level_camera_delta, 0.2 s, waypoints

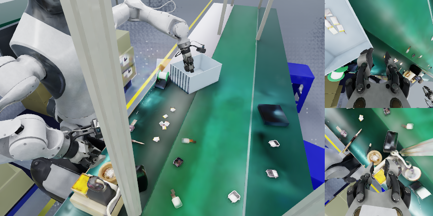R -223 578 375, 49 82 30, 46 5 -89, 30. L 179 610 1021, 32 91 -28, 20 -35 -91, 30. Camera 803, 0 67 74, 100 0 0

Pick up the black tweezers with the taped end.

R512513533492498513498 L493500465497507490506
